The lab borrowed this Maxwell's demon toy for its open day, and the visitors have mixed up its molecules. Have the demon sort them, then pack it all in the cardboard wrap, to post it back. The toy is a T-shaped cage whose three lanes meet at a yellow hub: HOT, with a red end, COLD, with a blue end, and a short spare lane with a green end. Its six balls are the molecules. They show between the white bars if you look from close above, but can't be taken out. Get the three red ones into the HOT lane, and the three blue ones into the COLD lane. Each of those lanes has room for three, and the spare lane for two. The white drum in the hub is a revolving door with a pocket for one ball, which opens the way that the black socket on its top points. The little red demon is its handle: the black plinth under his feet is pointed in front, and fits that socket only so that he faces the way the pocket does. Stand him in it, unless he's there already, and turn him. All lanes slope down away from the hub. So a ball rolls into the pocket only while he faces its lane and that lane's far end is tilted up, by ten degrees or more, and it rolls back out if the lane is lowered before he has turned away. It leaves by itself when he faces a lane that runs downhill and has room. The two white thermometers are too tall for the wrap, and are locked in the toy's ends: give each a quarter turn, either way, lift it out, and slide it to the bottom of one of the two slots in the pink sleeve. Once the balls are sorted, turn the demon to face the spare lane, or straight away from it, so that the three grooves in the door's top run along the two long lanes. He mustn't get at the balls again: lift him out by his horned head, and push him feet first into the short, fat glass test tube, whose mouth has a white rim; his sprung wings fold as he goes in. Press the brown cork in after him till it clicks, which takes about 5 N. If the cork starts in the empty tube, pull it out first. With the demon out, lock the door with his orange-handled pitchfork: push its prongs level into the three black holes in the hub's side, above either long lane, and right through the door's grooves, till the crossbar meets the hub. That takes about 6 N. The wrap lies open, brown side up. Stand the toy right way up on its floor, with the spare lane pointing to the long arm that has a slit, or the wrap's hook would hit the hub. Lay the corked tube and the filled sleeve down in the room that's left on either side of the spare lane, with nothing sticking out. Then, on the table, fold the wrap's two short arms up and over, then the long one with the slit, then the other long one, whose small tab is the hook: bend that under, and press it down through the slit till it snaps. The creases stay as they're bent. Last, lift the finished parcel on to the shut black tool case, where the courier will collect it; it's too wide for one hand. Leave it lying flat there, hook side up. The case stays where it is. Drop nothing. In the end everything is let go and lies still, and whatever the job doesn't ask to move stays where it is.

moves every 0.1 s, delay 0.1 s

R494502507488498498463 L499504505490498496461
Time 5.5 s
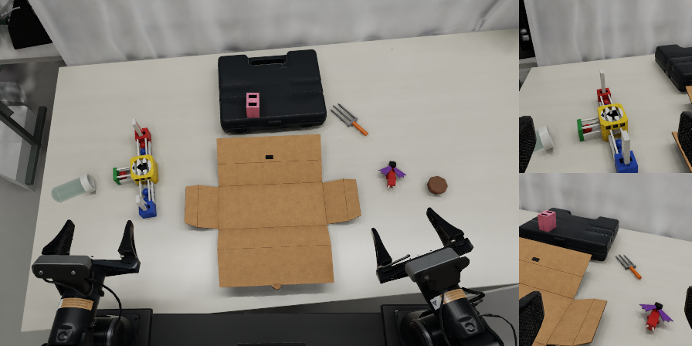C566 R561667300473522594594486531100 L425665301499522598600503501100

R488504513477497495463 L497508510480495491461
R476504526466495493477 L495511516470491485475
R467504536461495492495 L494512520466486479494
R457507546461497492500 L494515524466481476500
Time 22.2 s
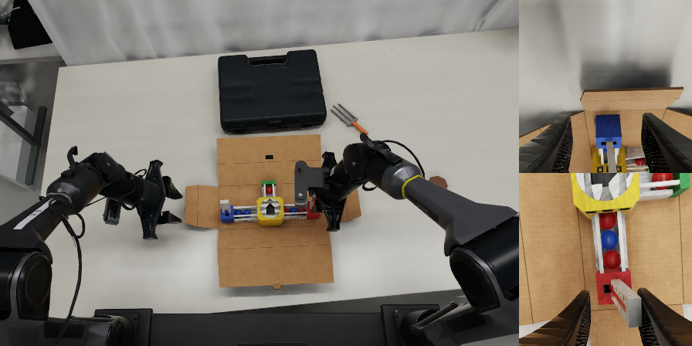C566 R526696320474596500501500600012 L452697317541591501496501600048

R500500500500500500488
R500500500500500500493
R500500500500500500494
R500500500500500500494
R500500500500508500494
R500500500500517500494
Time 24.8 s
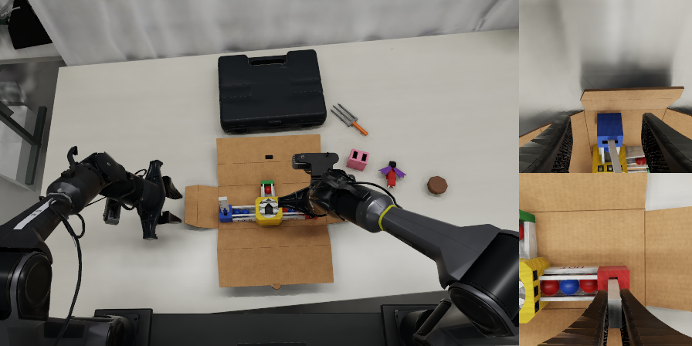C566 R525695320498596527600500505008 L452697317541591501496501600048

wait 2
R501496500
R501492500
R500487500
R500483501
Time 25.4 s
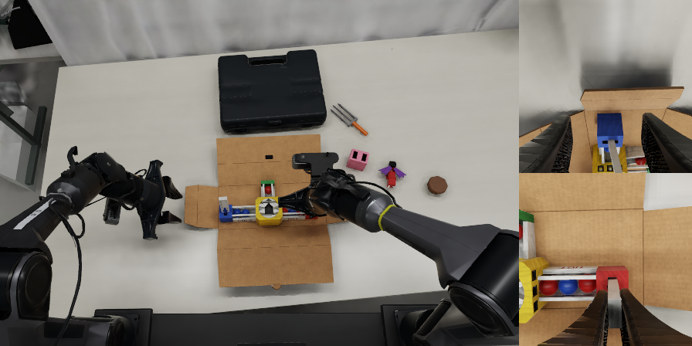C566 R526695320500597526600499504008 L452697317541591501496501600048

R499476500
R499470500
R499476499
R498484499
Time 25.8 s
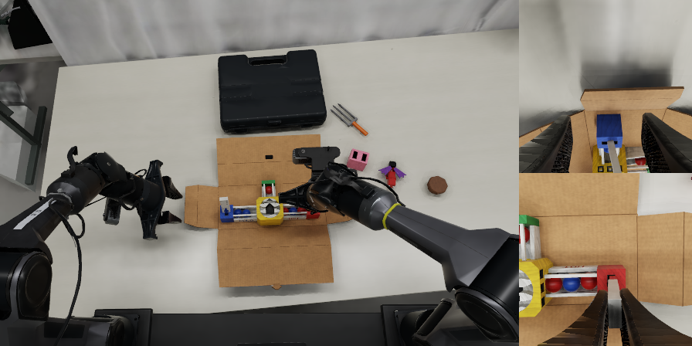C566 R526689321501596526600498504008 L452697317541591501496501600048

R498492499
R497493499501499503493
R497493500501499503493
R497494500501500503493
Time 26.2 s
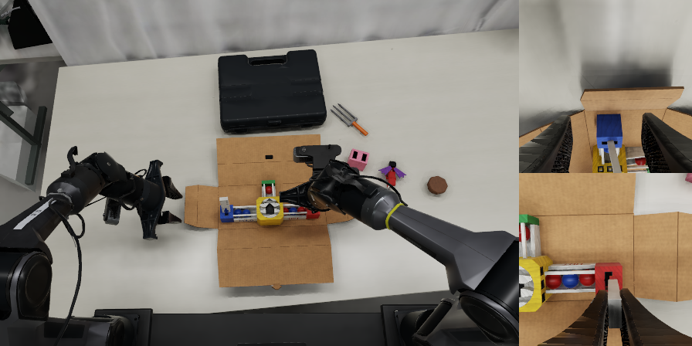C566 R526688320501597526600498505008 L452697317541591501496501600048

R498495500
R499497500
R499498500
hold
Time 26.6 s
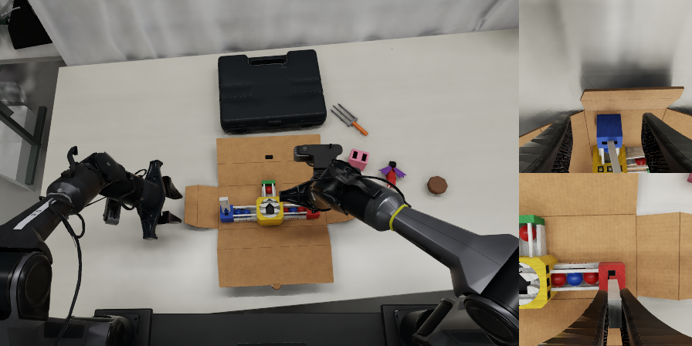C566 R526687320499596527600500505008 L452697317541591501496501600048

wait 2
R509500509500503500493
R518500517499506500493
R532500530499511500493
R540500538499514499493
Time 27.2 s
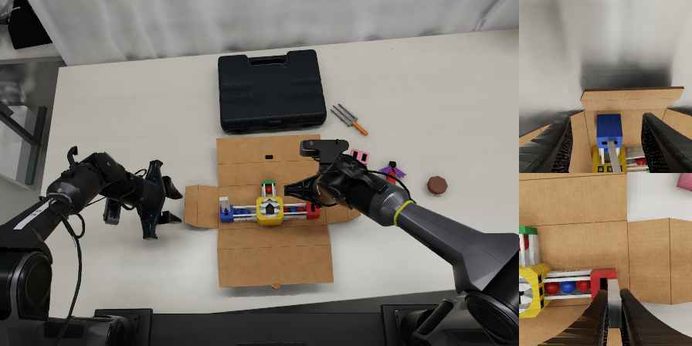C566 R531686325500596527600501498008 L452697317541591501496501600048

R547503541499516499493
R549504542498516499493
R549504541498514499493
R548503540498513499493
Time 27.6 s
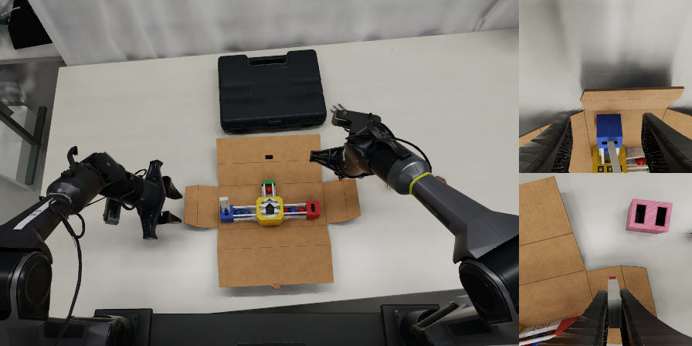C566 R546685340505596527598501479008 L452697317541591501496501600048

R541503533499510499493
R533504526499508499493
R519505514498505499493
R508505506498502499493
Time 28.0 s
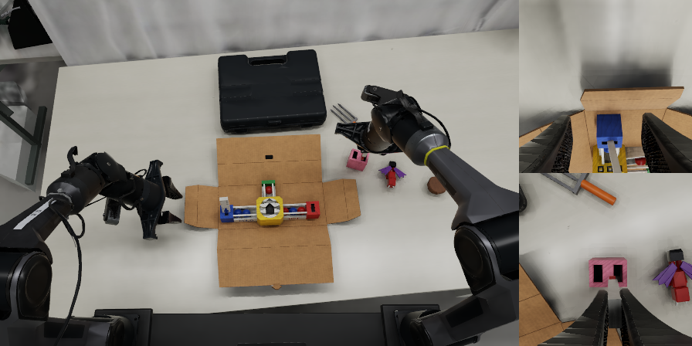C566 R558685351508596528595501469008 L452697317541591501496501600048

R502505500
R501505498
R501504498
R501505498
R500504498
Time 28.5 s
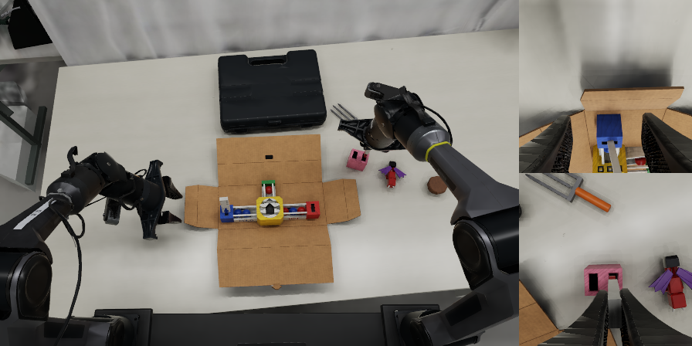C566 R558686351508596527595501469008 L452697317541591501496501600048

R500502499
hold
hold
hold
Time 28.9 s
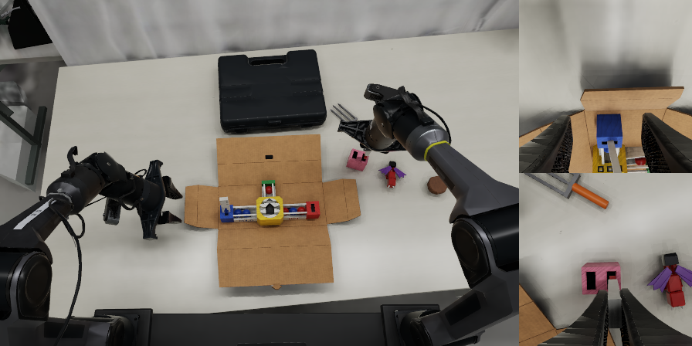C566 R558686350508596525595500469008 L452697317541591501496501600048

R500502501
R500504501
R500506502
R500507502
R500508502
R499508502
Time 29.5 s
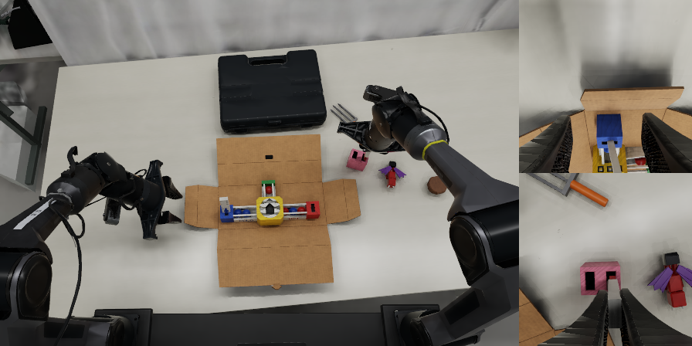C566 R558688351508597525595500469008 L452697317541591501496501600048

R500509501
R500510501
R500509501
R501510501
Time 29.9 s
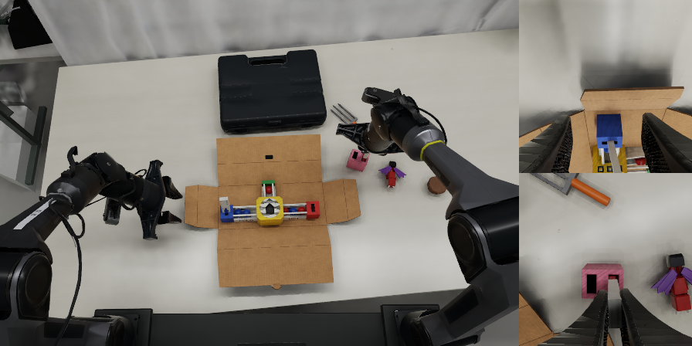C566 R558690351508597525595500470008 L452697317541591501496501600048

R501510501
R501510501
R501510501
R501510501
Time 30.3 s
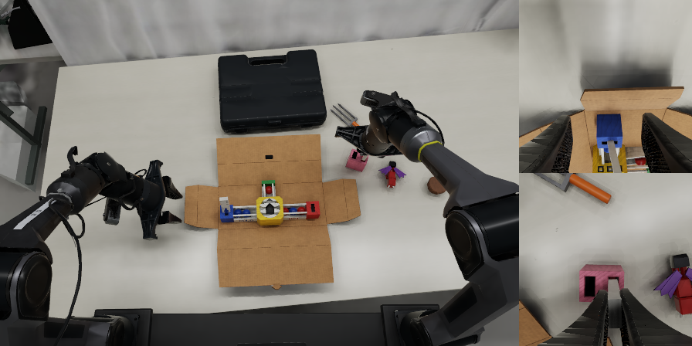C566 R558693351508597524595500469008 L452697317541591501496501600048

R501508501
R501509501
R501510501
R501509501
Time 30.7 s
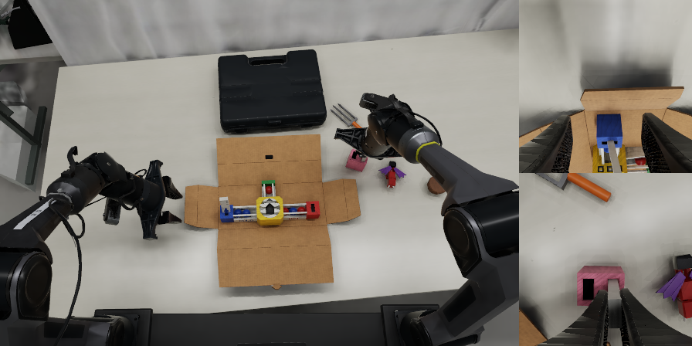C566 R558695351508597525595500469008 L452697317541591501496501600048

R501509501
R501509501
R501508501
R501506501
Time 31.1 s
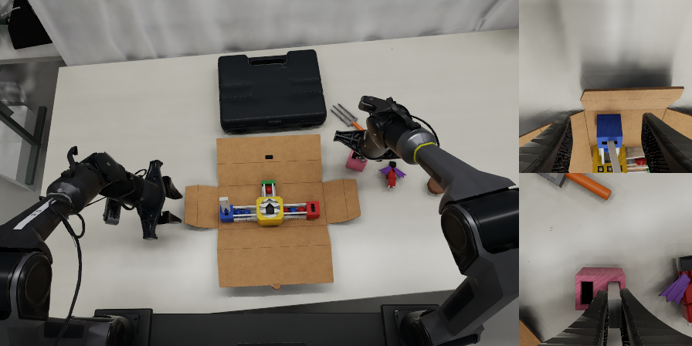C566 R558698351508597524595500469008 L452697317541591501496501600048

R501504501
R501502501
R501502500
R501502500
R501502500
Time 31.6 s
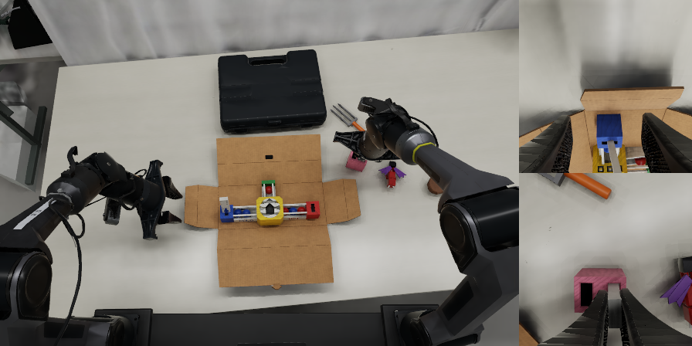C566 R558699351508597525595500469008 L452697317541591501496501600048

hold
hold
hold
hold
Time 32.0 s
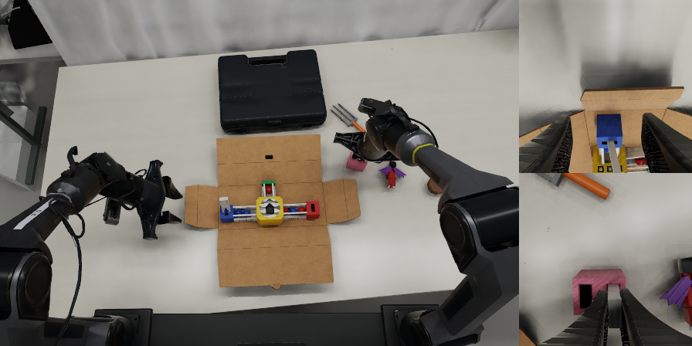C566 R558699351508596525595500469008 L452697317541591501496501600048

hold
R500499500500500500514
R500499500500500500508
R500499500500500500505
hold
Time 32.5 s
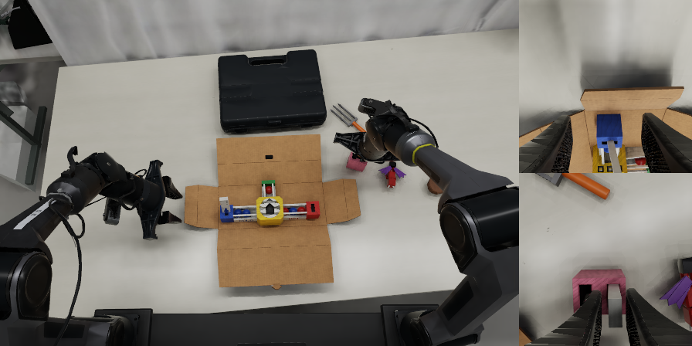C566 R558699351508596525595500469016 L452697317541591501496501600048

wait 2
R499488497
R498475494
R486471488498492500500
R474473485497484500500
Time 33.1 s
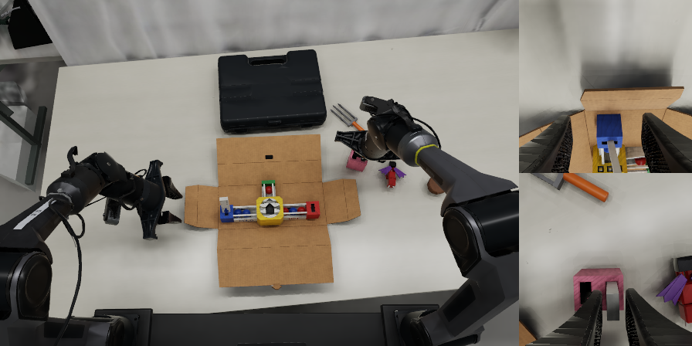C566 R559694350509596526595499470016 L452697317541591501496501600048

R454482480495470499500
R440488477494461499500
R433491474494455499529
R432492474494453499529
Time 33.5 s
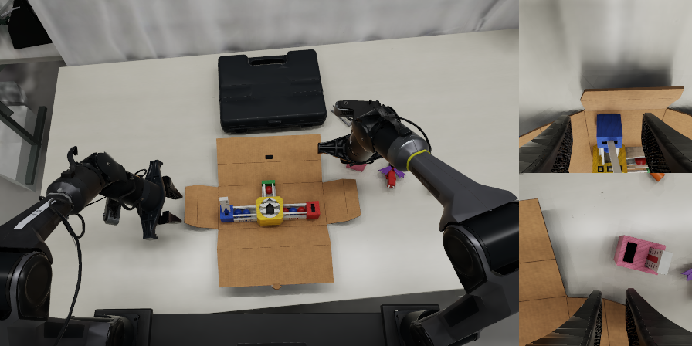C566 R542690343502598522600496508028 L452697317541591501496501600048

R432492474495452500517
R432492473496452500500
R432495472496452501500
R432497471496452501500
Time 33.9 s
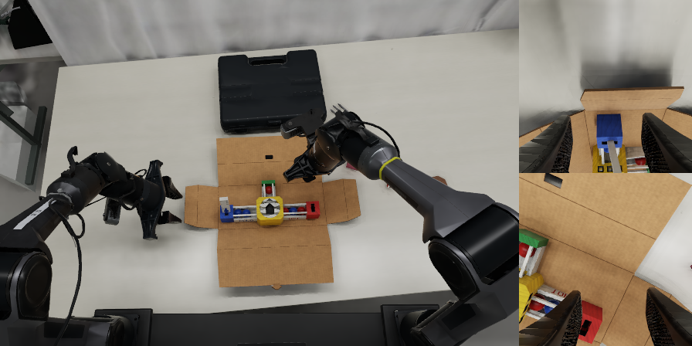C566 R520687335491598517581497559045 L452697317541591501496501600048

R431496471497452502500
R431496471498452503500
R431495471500452504500
R431495470501453505500
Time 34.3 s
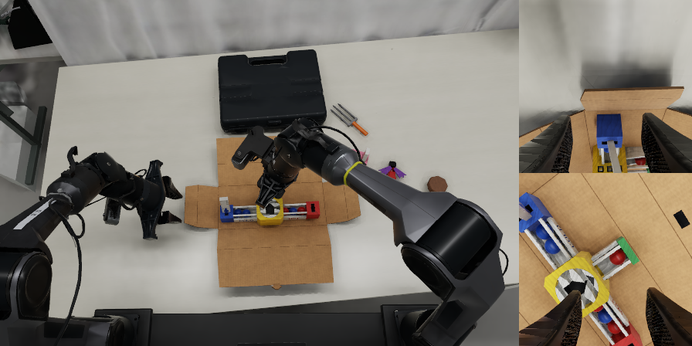C566 R498686327482598509540499592045 L452697317541591501496501600048

R439496473501458505500
R447496476501464505500
R468498483499478503500
R485499490498489502500
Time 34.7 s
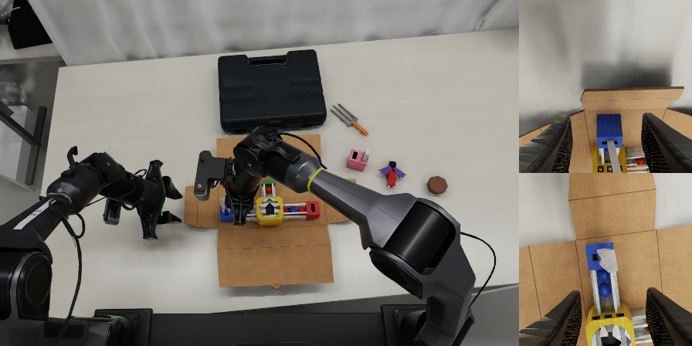C566 R480684319474597502499498600045 L452697317541591501496501600048

R495500495498496501500
R497500497
R498500497
R498500497
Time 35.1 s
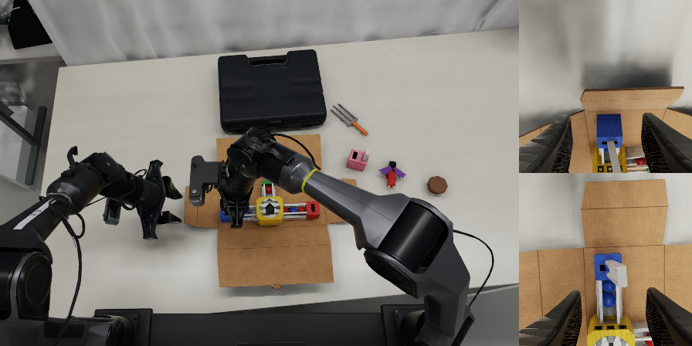C566 R479684319474597501496498600045 L452697317541591501496501600048

R498500497
R499500498
hold
hold
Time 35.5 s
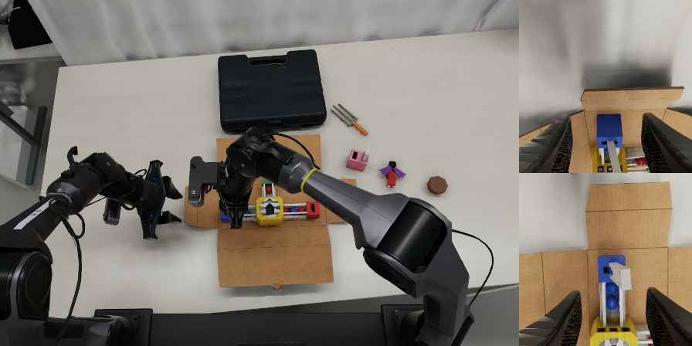C566 R479684318474596499496500600045 L452697317541591501496501600048

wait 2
R497510501500497500500
R493521501500494500500
R492525501500495500500
R491524502501497500500
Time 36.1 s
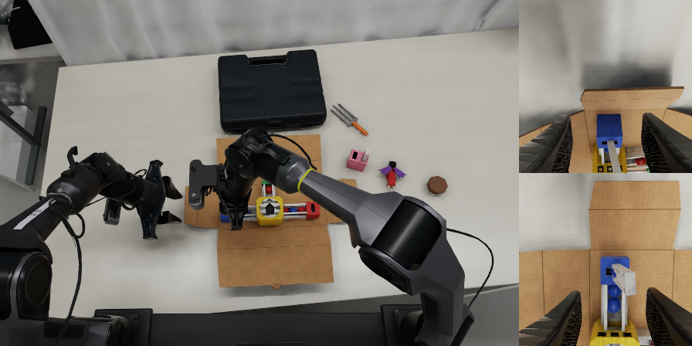C566 R478689318475597497491501600045 L452697317541591501496501600048

R492519501
R493517501
R495511500
R497507500
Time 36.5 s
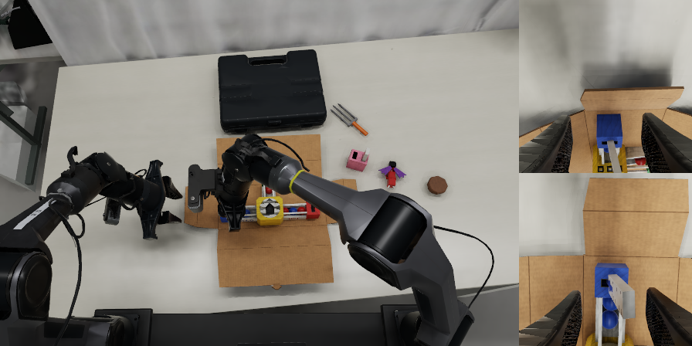C566 R477695319475597497491501600045 L452697317541591501496501600048

R498503499
R498502499
R498502499
R498502500
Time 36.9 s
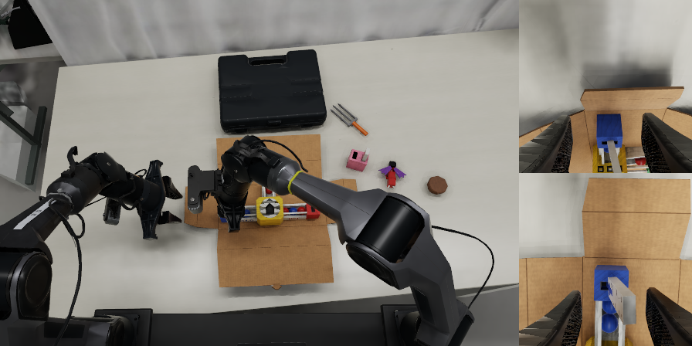C566 R476695318475597497490501600045 L452697317541591501496501600048

R499502500
hold
hold
hold
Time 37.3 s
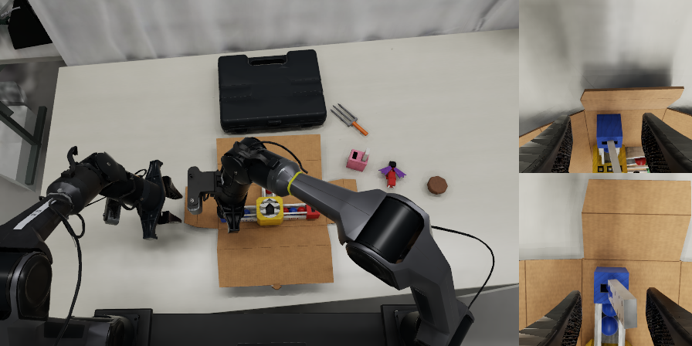C566 R476695318474597498491500600045 L452697317541591501496501600048

hold
hold
R500500500500500500460
R500500500500500501460
R500500500500500500470
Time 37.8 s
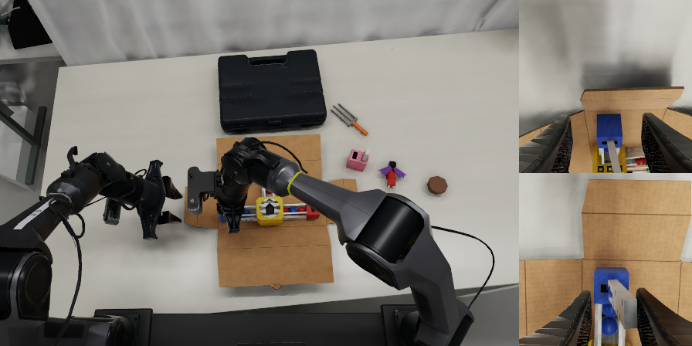C566 R476696318474597498491500600011 L452697317541591501496501600048

R500499500500500500490
R500499500500500500494
R500499500500500500494
R500499500500500500494
R500499501500509500493
R500499501500518501493
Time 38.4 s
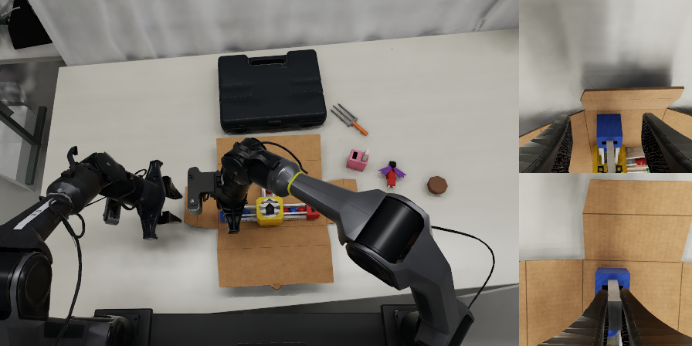C566 R476696318474597497491500600008 L452697317541591501496501600048

R500499501499534501493
R500499500500544501493
R499499500499554501493
R499499501499560501493
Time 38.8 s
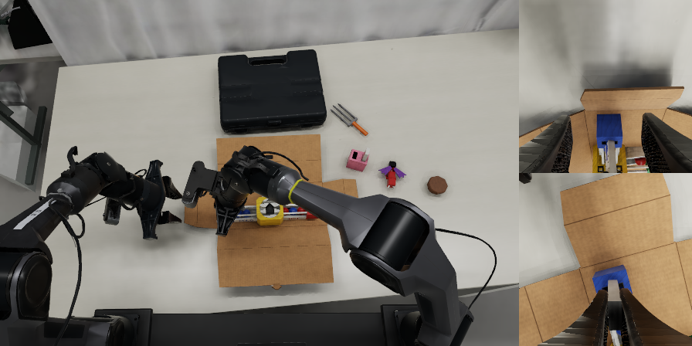C566 R476696318476597508534501594008 L452697317541591501496501600048

R500499501499563501493
R500499501500564501493
R500498501500561501493
R502498501500557501493
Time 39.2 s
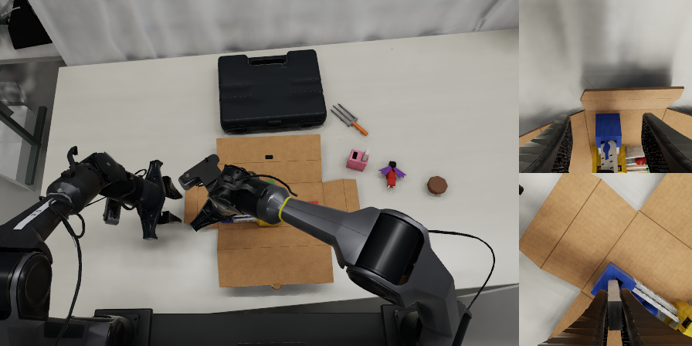C566 R476696318487597522587501550008 L452697317541591501496501600048

R503499502500546500493
R503498502500537500493
R502498502500522499493
R502498502501511499493
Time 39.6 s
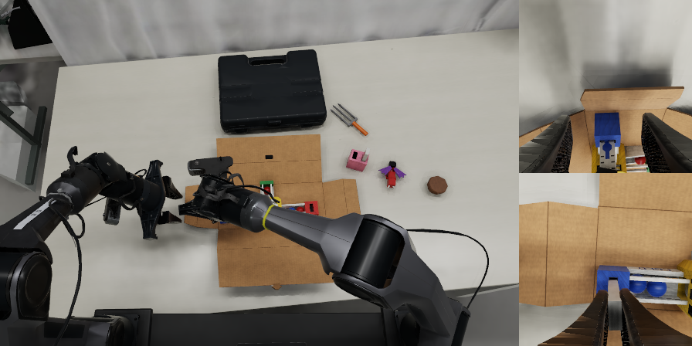C566 R476696318497597525600501507008 L452697317541591501496501600048

R502499502501504499493
R502499502
R502499502
R502499502
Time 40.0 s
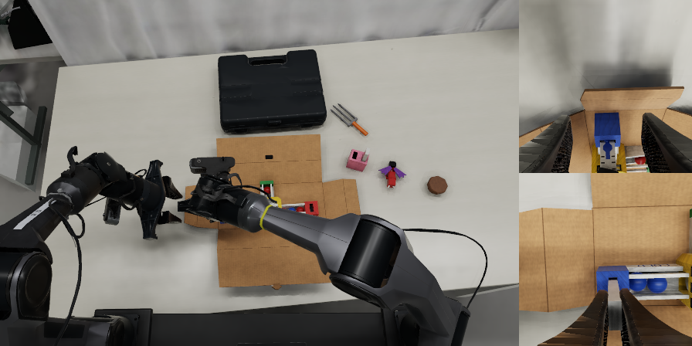C566 R476695318497597525600501505008 L452697317541591501496501600048

R501499502
hold
hold
hold
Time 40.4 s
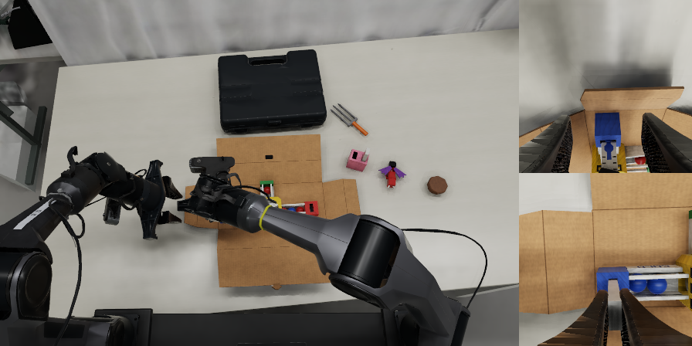C566 R476695318498597526600501504008 L452697317541591501496501600048

hold
R501496500
R501492500
R501488500
R501484500
R500477499501499501493
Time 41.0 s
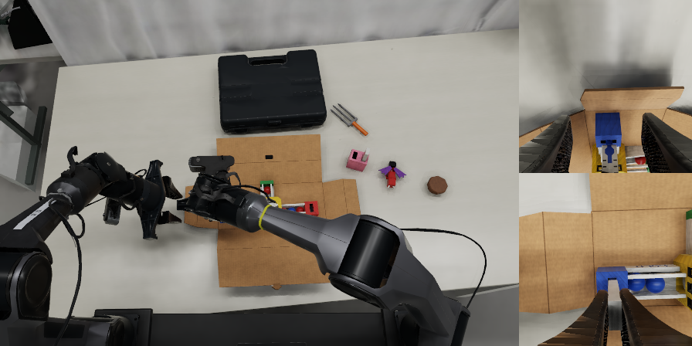C566 R476694319499597526600500504008 L452697317541591501496501600048

R500471499502499503493
R500476499502499503493
R500485499
R500492499
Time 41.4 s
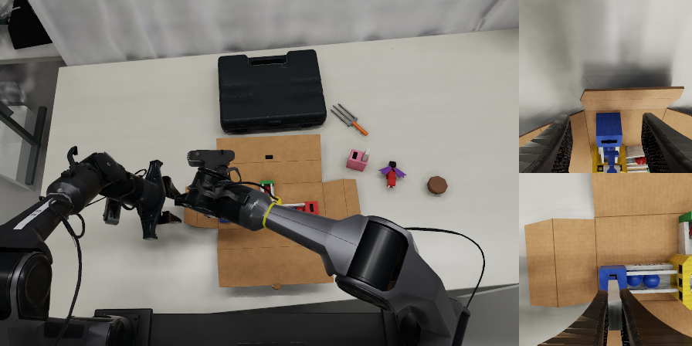C566 R476687319497596528600502503008 L452697317541591501496501600048

R501496499
R501496499
R501496499
R501497499
R501498499
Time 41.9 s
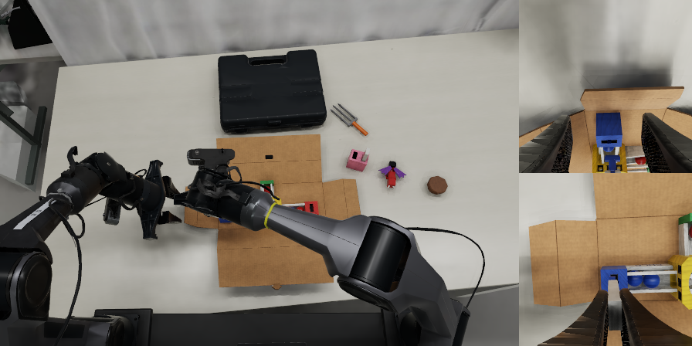C566 R476686319496596528600503504008 L452697317541591501496501600048

hold
hold
hold
hold
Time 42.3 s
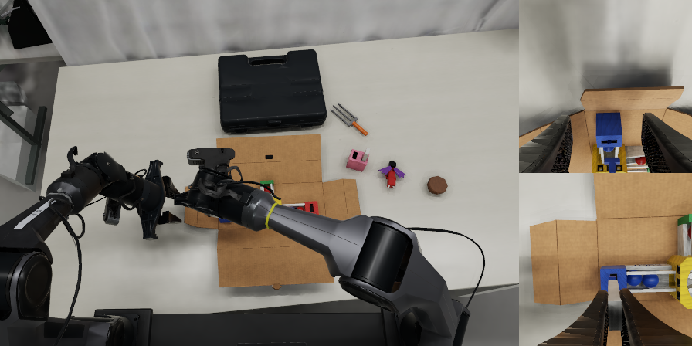C566 R476686319496596528600503504008 L452697317541591501496501600048

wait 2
R516498507499501499493 L514500501
R532496513499502498493 L528501502
R552495522499504498493 L548501503
R565495530498506499493 L561501507
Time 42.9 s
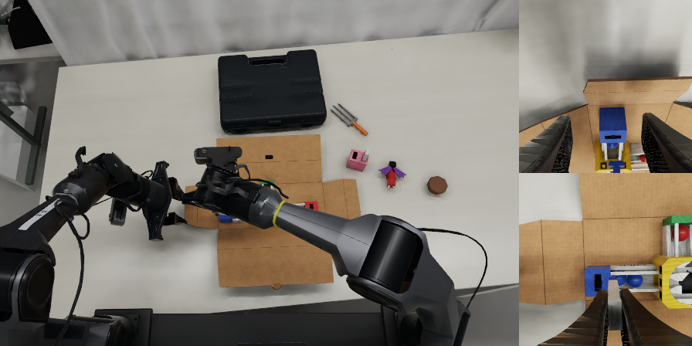C566 R485685321500596527600499503008 L459697316541591499497503600048

R570497534499508500493 L558501509501497500500
R570499535499509500493 L550501509502495499500
R569502534499510501493 L530501508502495499500
R569504533499510501493 L516501507501497499500
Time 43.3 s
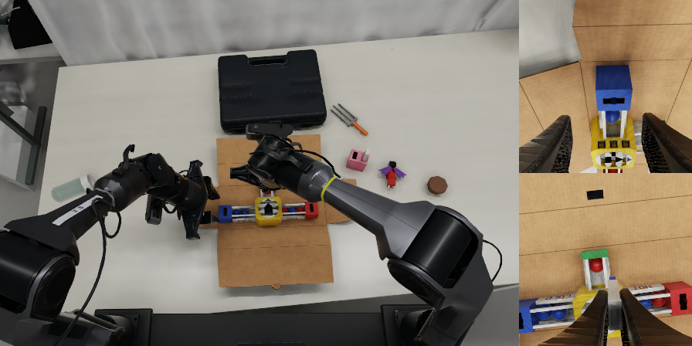C566 R510684332505597525600496493008 L475697316541591500495502600048

R569505533500511502493 L507500507
R569504533501511503493 L504500507
R569504534502512503493 L503500506
R569503534502512503493 L502500506
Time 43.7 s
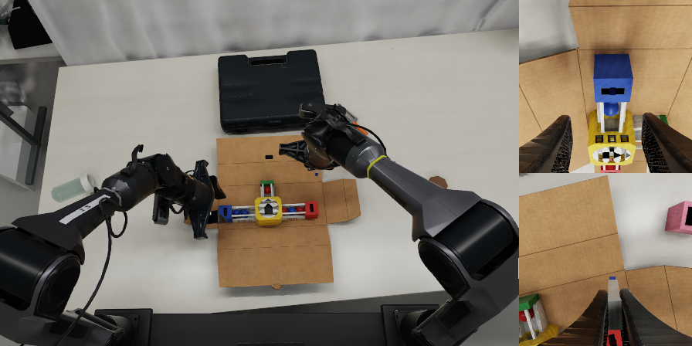C566 R534686343508597523598496480008 L476698317541591500495503600048

R561502530503511503493 L502500505
R552502526504509503493 L501500503
R529501517503506503493
R512501510502503502493
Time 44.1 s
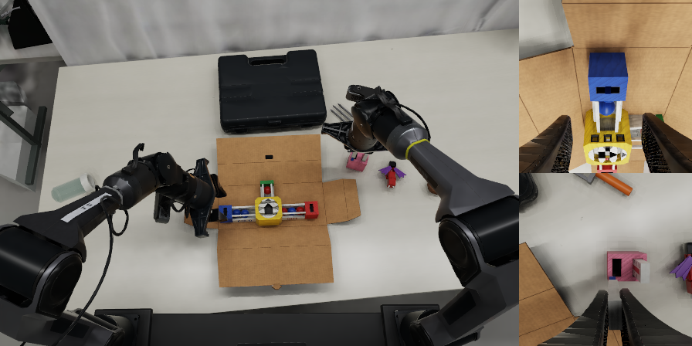C566 R553686351510597524595498469008 L476698318542591501494502600048

R501500506
R497500505
R496500505
R496500505
R497500504
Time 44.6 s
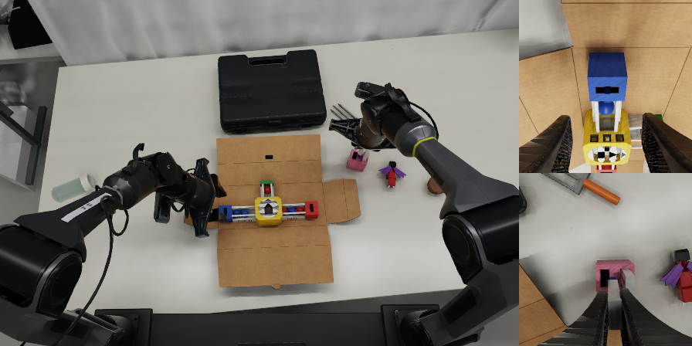C566 R554686351509597524595499469008 L476698318542591501494502600048

R498501503
R499502502
R499502501
hold
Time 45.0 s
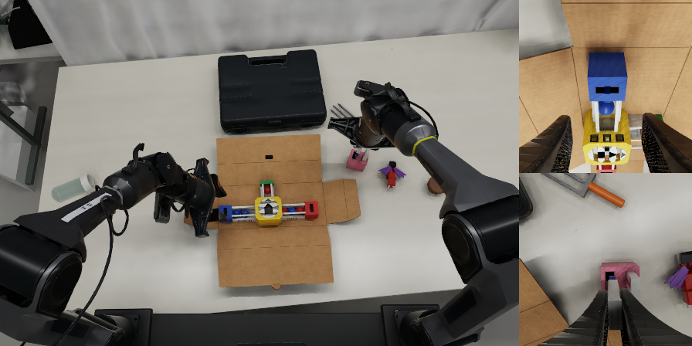C566 R553686352509596525595500468008 L476698318542591501494502600048

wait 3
R500502501
R499504502500501500493
R499506502
R499507501
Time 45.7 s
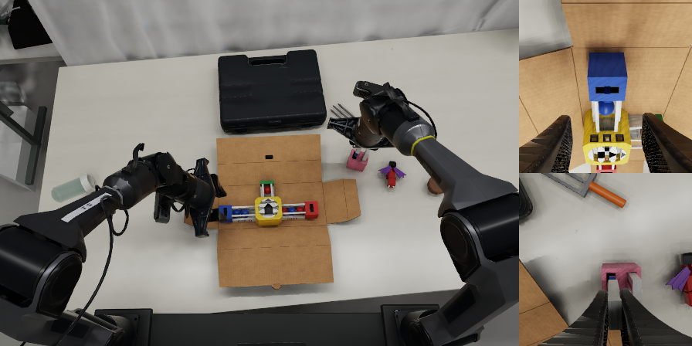C566 R553687353509597525595500469008 L476698318542591501494502600048

R500507500
R501508499
R501510498
R502512497
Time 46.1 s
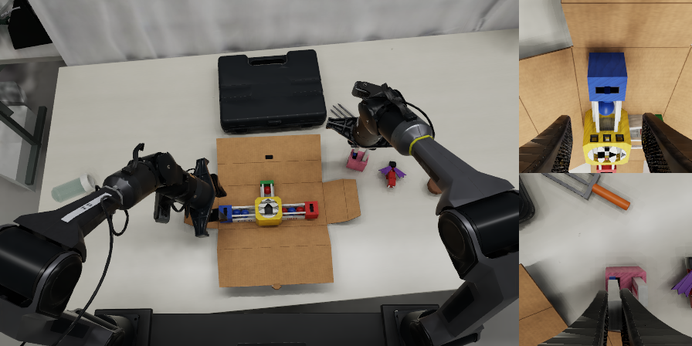C566 R553689353508596526595501468008 L476698318542591501494502600048

R502510497
R502512496
R503515495
R500500500500500500493
